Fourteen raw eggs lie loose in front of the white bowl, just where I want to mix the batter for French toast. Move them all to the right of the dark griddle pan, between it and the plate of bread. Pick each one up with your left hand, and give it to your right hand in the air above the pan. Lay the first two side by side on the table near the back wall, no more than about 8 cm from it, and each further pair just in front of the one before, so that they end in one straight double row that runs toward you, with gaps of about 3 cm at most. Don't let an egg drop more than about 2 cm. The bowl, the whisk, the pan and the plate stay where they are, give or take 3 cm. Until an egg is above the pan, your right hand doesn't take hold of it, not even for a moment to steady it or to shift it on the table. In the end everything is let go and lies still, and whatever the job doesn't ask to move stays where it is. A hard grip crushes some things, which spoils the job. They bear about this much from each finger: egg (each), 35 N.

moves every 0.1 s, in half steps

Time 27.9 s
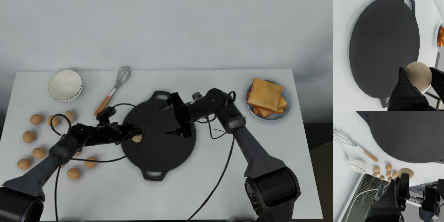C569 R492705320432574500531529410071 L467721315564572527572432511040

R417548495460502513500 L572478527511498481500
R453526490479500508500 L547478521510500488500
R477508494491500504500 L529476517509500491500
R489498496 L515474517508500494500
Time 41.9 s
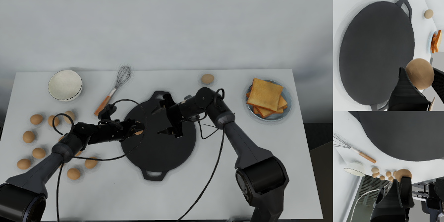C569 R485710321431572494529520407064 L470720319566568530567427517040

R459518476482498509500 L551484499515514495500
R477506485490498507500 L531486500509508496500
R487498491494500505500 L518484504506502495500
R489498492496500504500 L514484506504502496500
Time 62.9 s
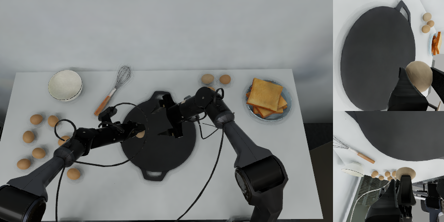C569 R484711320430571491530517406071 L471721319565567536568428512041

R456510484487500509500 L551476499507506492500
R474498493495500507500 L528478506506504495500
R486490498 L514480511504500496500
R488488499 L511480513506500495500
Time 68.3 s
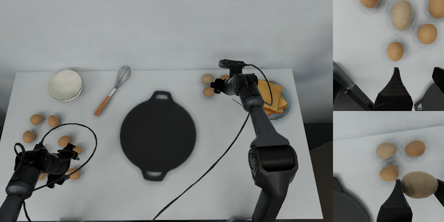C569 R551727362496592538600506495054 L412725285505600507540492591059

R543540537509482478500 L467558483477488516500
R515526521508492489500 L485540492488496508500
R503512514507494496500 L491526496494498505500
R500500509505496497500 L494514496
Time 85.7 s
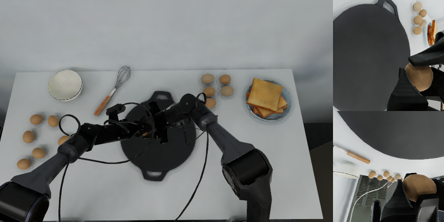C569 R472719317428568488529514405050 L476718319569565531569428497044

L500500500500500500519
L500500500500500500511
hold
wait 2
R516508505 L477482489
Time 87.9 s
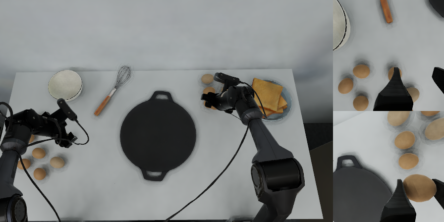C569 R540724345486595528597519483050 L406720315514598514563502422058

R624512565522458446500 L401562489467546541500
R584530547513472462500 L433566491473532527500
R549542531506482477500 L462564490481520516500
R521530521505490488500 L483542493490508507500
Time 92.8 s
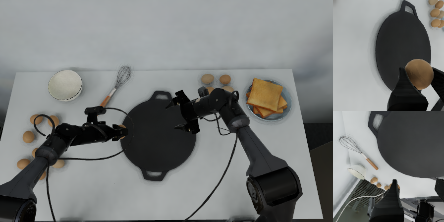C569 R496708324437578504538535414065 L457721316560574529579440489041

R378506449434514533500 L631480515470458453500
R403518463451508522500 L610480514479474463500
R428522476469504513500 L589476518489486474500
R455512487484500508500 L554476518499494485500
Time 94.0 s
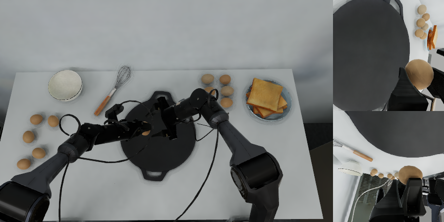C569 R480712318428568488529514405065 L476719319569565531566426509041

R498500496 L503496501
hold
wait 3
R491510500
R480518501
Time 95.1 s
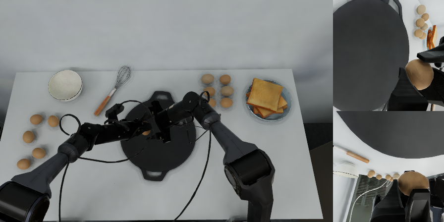C569 R474718317428568486531512406062 L476719319569565531566426509041

R486512507504502500492
R493506508504502500492
R497502508504502500492
R498502505504502500492
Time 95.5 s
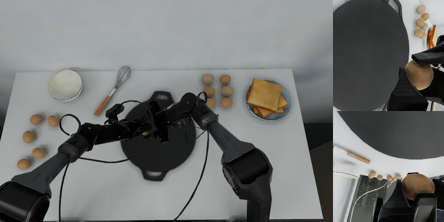C569 R473719317428568487529513405051 L476719319569565531566426509041

R500502504503500501492
R501502502502500499492
R501502502502500499495
R501502502502500499495
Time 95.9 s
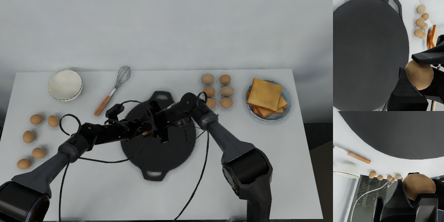C569 R473718317428568487529513405050 L476719319569565531566426509041

R501502502502500499506 L498500501500500500519
L498500501500500500519
L499500498500500500512
hold
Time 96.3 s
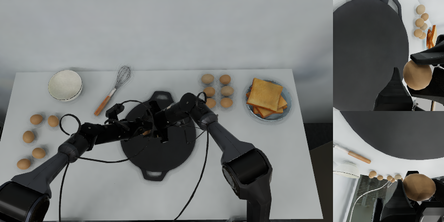C569 R473719318428568488530515406050 L476718319569565531566425508059

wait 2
R517510507 L476482487
R531520513 L453462479
R563522522513496491500 L411464464493488504500
R592522532527492482500 L378482453486476507500
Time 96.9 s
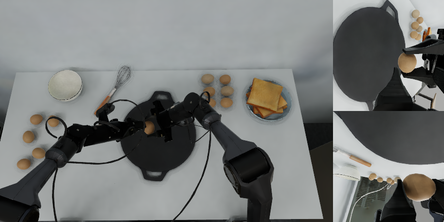C569 R478722319430570489531516406050 L468711317568564534565425510059

R610514537546480470500 L358504448477466512500
R617502542562468462500 L352514446470462517500
R614494541568456457500 L351522447463458521500
R612494540568452453500 L350526445461454524500
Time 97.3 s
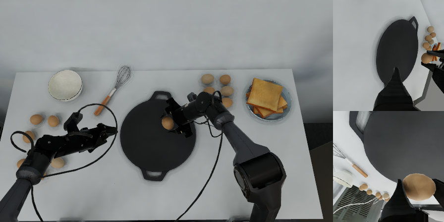C569 R495724325446584500552534422050 L444711310555574539566433534059

R608496538563448451500 L350532445458450528500
R608496538559446448500 L348536446455448531500
R608496538554444446500 L350540445452446533500
R609494539552442443500 L352538449453444535500
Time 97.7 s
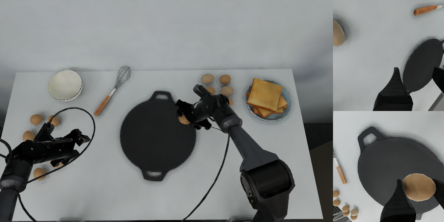C569 R511724330468594514582535453050 L420716302531590531561456566059

R614496539547442441500 L354538454453444537500
R619496541542440441500 L356542458453444537500
R616502540532446444500 L371554462451450531500
R612508540525452447500 L386562465451458527500
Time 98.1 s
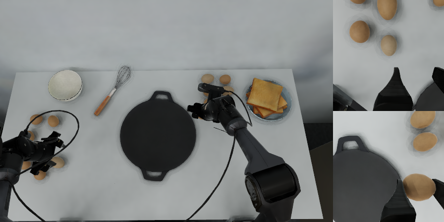C569 R529726335491596526598512488050 L398722295507599512543486589059

R575520530517466462500 L425564475462472517500
R546532520511478477500 L457564486474486511500
R520526513505490488500 L481542494487494506500
R510516506502496495500 L488524499496498504500
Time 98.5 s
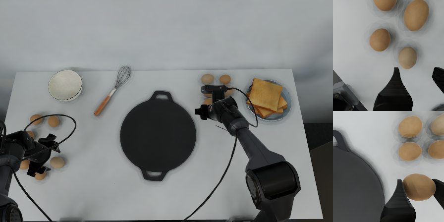C569 R536730337500595530600500499050 L392729293503600499536500593059

R505504506 L491514500
R505498506 L493512499
R505498506 L492512497
R505498506 L494512496
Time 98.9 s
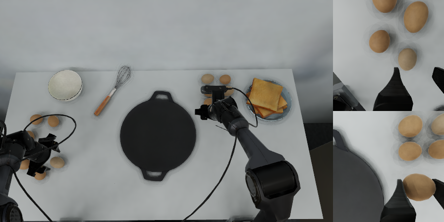C569 R536731338500595530600500499050 L392730293502600499536500593059

R503498505 L495510498
R502498504 L497506499
hold
hold
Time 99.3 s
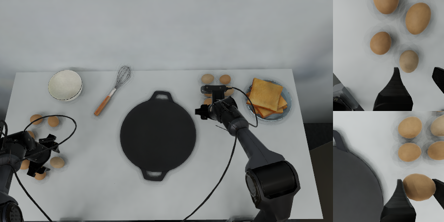C569 R537730338500595531600500500050 L391731293501600498536501593059

hold
R501520502488498499500 L500520500500502500500
R501538502478498500500 L501540502500506500500
R502554499478500500500 L501552502500506500500
R500558496486502503500 L500556504500508500500
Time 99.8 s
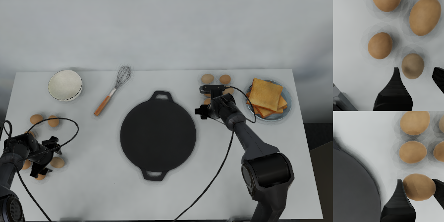C569 R537737339501597523600498502050 L391737292501600498536502593059

R497550495493504504500 L500546504500506500495
R496540497 L502536504502504499495
R498524496499502503514 L502520504502504499492
R500512496499504503509 L504510503502504499492
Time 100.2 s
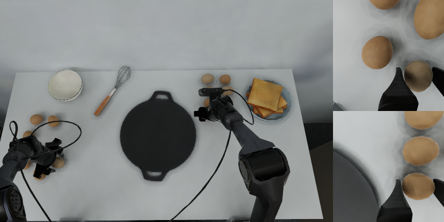C569 R537742339501598522600498503054 L391743292501600498537502593052

R499506494 L504502503500502500492
R499506494 L503500501500502500492
R500506491 L503500501500502500492
R500506491 L503500501500502500492
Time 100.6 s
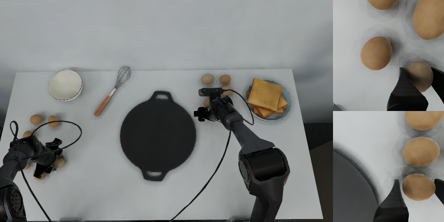C569 R537743339501597522600498503059 L391743293501600498538502592041

R501504493 L503500501500502500492
R500502496 L503500501500500500495
L503500501500500500495
R499468498 L503468501502500499506
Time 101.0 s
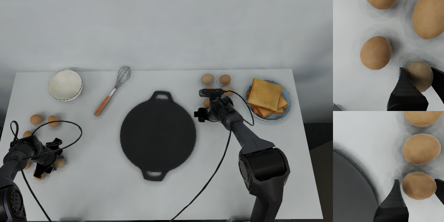C569 R537743338501598522600499501059 L391743293501600498538502592041

R500434500 L503436501
R475398490503512514500 L536408513519514497500
R447370484510524529500 L569396526535526494500
R420380475503542546500 L610414537544540480500
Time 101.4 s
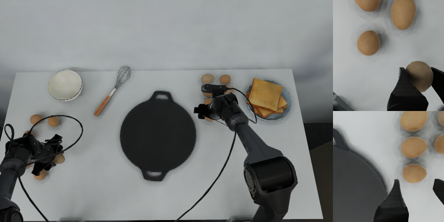C569 R534730336494597523599508491059 L397730296502599510547490588041

R403398468494554555500 L633436538540546469500
R398420462480558559500 L648456540537550462500
R397430460472558561500 L651464547538550459500
R398436462465556560504 L651468552538548461500
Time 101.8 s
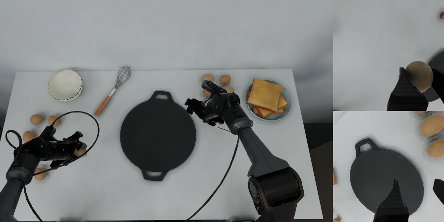C569 R519719331471594518584534457059 L421724301527593524565464567041

R398438462460554558500 L651470552538546461500
R395442461453550557505 L649476553536544464500
R393446460449546555500 L648478551535542467500
R386456456441540552500 L649478553535538471500
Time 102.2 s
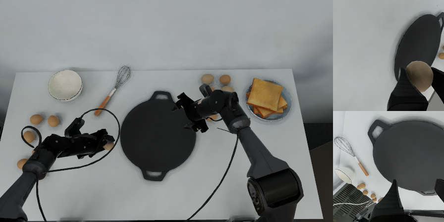C569 R505712326450586510557541429064 L443722307549582528570443544041

R381468454436536550500 L648474558536536473500
R387486458436528541505 L639472558536530478500
R395498461438520533505 L631472555533526481500
R417512472459510521500 L604474547526520485500
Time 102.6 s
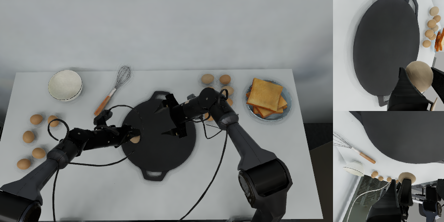C569 R486710320431572493531521407069 L468721315565570530568429517041

R436520479474504511500 L581474540519514488500
R460512487489498505500 L547478526512508492500
R478502496 L523480520508502494500
R487494500 L507482514504498496500
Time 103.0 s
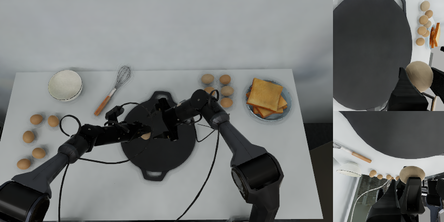C569 R481713318429569488529514405069 L475721317569567529567426510041

R491492500 L504482513504498496500
R491492500 L504482513
R491492500 L504482513
R493494499 L504486509
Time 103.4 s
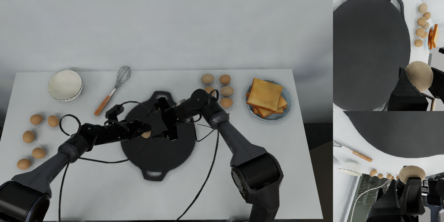C569 R480713318428569488530515406069 L476719318569566530566426509041

R495496498 L503490505
L501494502
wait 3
R491510496
R481522494
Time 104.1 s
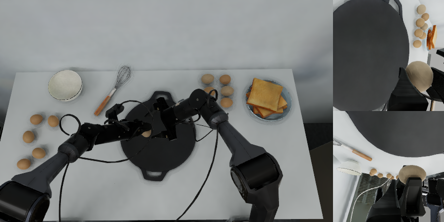C569 R479713318428568488530515406069 L476719319569565531566425509041

R474530493
R472534494
R478534496500502500495
R480530496500502500495
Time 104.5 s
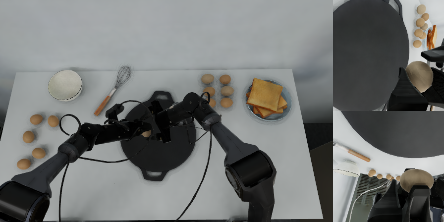C569 R474717317428568488530515406066 L476719319569565531566425509041

R490522498500502500492
R497514499501500497492
R502510499501500497492
R502508499501500497492
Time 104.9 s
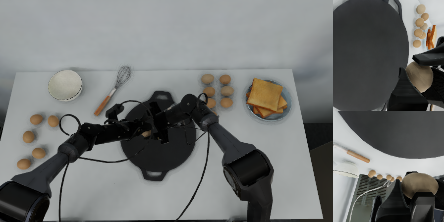C569 R473718316428568487530514406055 L476719319570565531566425509041

R503506501501500497492
R504506500501500497492
R504506500502500499495
R503506501502500499495
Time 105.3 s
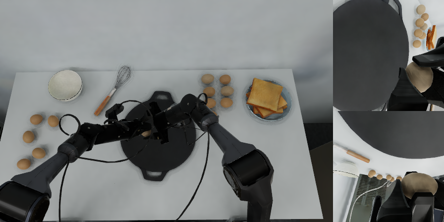C569 R473718316428568487530514406054 L476719319570565531566425509041

R504506500501500497506 L500500500500500500519
R504506498 L500500500500500500519
R503504496 L500502500500500500512
R499498498
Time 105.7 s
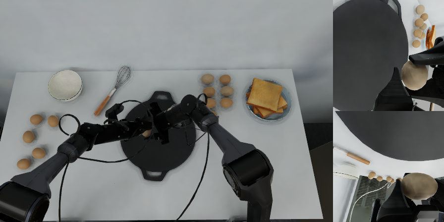C569 R473720316428569488529514406054 L476718319570564531565425509059

R499496498
R498496501
R514506506 L475484490
R530516514498502501500 L452462479
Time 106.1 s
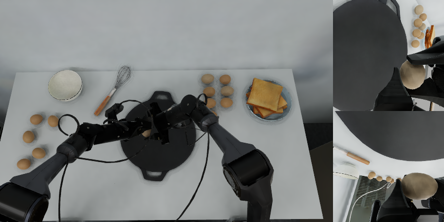C569 R473720316428569488530515406054 L476717319570564531565425508059

R571518525513498494500 L403464484498488505500
R608518533524496486500 L367480493496478511500
R636510539545482473500 L343502507492474520500
R648498545563472464500 L336514513488478526500
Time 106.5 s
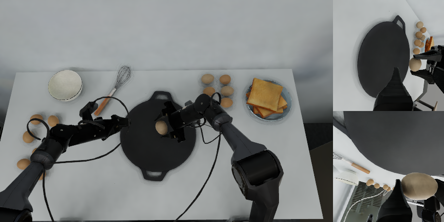C569 R490724321436576494537524410054 L454711320563567539568428515059

R644492547571460458500 L335520515482482531500
R640492544572454455500 L335520520479486535500
R635492542565448452500 L335522522476488541500
R635494542562446449500 L333532523470488544500
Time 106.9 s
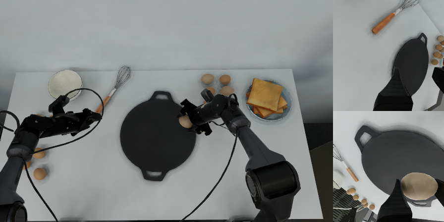C569 R509724326453588507563539432054 L431712324549579538576441526059

R635494542555444445500 L333538523466488548500
R637494541552442443500 L333540523464486549500
R644494542546442439500 L333546523462484550500
R649496544540440437500 L333552523462482550500
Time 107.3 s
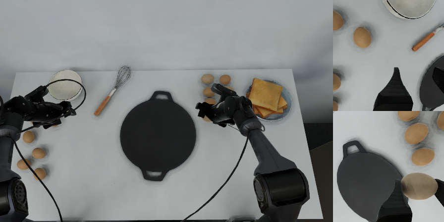C569 R531724331476595520590530468054 L405717329524594525586468538059

R645504544530446440500 L350562521464484545500
R639512540521454445500 L368570517466484539500
R596526530513468462500 L413570510475490526500
R556542519504480478500 L451568504483494515500
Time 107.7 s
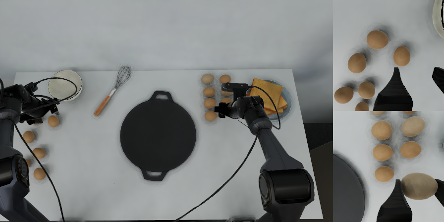C569 R552726337497596529600504496054 L384727333502600508588494548059

R525536510502490490500 L478546500491498509500
R512520505502496495500 L487524502496498506500
R506504508 L489510505
R506498508 L491506504
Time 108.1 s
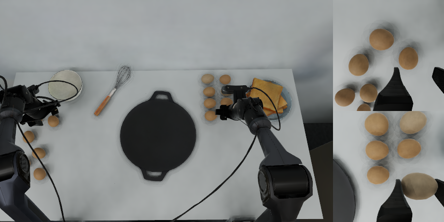C569 R554731337500596528600500501054 L382731332501600503587498549059

R506498508 L492506506
R506498508 L492506506
R504498507 L492506506
R502498504 L496502504
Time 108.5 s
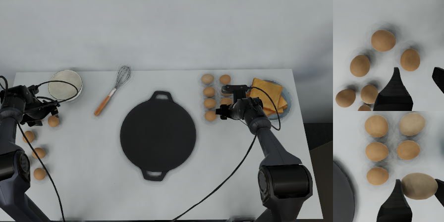C569 R554731338500596529600500501054 L381732332499600503587499549059

L497500504
hold
hold
hold
R500518500489500501500 L502518504
